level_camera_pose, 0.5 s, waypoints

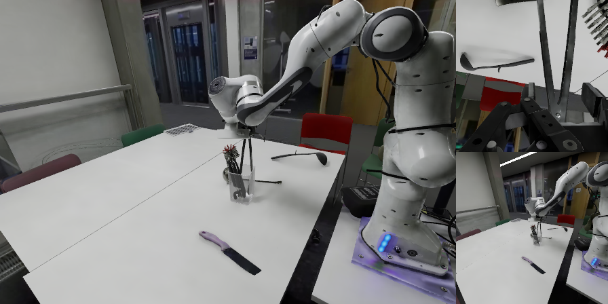R 66 347 954, 32 73 61, -93 10 36, 56. Camera 657, -2 41 91, 100 5 0
R517587488532573561407510536056

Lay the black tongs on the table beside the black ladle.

R518594494528573562406508534055
